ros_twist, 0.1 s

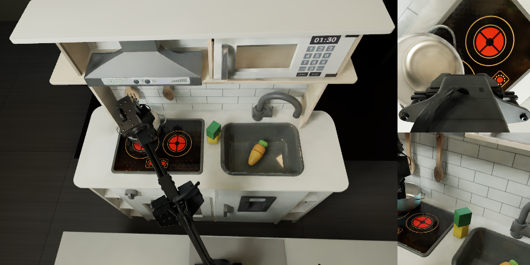R 385 184 142, 10 -12 -99, -76 -65 0, 32. Camera 0 -1 797, 49 5 -87, -1 -100 -7

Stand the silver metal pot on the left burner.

twist: {linear: {x: 0.009, y: -0.026, z: -0.044}, angular: {x: 0.00, y: 0.00, z: 0.00}}
gripper: {position: 0.031}
